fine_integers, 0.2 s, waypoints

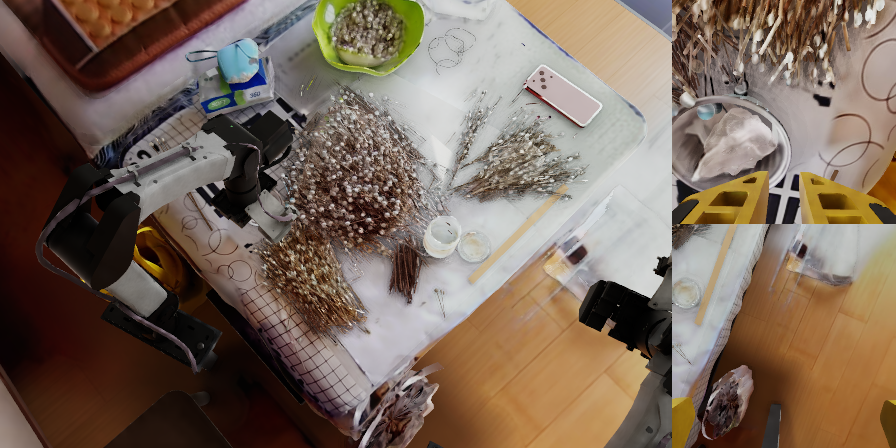R 274 -353 309, 43 1 -90, 0 -100 -1, 94. L 243 255 82, -5 1 -100, -97 22 5, 14. Camera -59 -77 1088, 33 17 -93, 45 -89 0
27374,-35256,30867,-30561,13,-6914,9400,24318,25508,8157,19470,-24272,-633,1413

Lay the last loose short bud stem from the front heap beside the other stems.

27375,-35255,30881,-30560,11,-6925,9400,21603,18924,9657,18760,-25143,-169,1572
